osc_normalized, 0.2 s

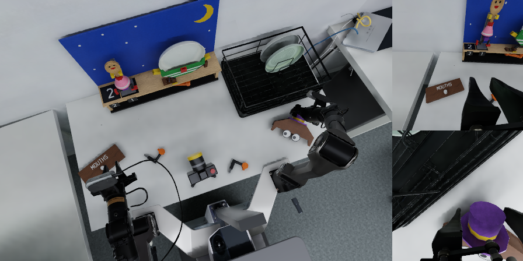R 227 -480 54, 34 0 -94, -58 -78 -21, 75. L 215 307 266, 89 5 -45, 5 -100 -1, 31. Camera 23 72 1080, 26 -8 -96, -32 -95 0

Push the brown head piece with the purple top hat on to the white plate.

[0.002, 0.001, 0.002, -0.004, -0.005, 0.011, -0.39, 0.000, 0.000, 0.000, 0.000, 0.000, 0.000, 0.39]
